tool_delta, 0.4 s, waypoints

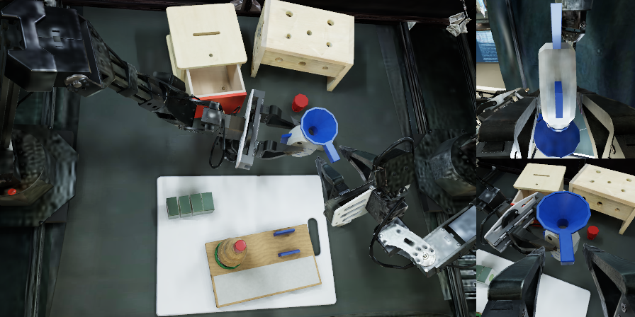R 269 630 234, -40 39 83, 90 0 44, 41. L 237 697 290, 99 0 -16, 16 0 99, 33. Camera 863, 16 93 33, 99 -17 0

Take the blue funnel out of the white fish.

R501502500501499500460 L499500500500500500489
